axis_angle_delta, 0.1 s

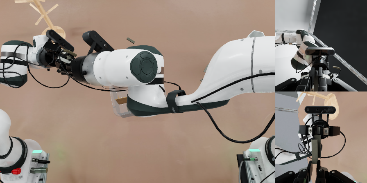R 226 266 400, 28 73 -62, -22 -57 -79, 13. L 297 255 379, -29 -72 63, 27 57 77, 13. Camera -93 20 1037, 36 1 -93, -1 -100 -1

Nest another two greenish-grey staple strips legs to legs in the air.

right gripper: 0.0
left position: -0.3 0.1 0.5; rotation: 0.05 0.20 0.98 0.8; gripper: 0.0
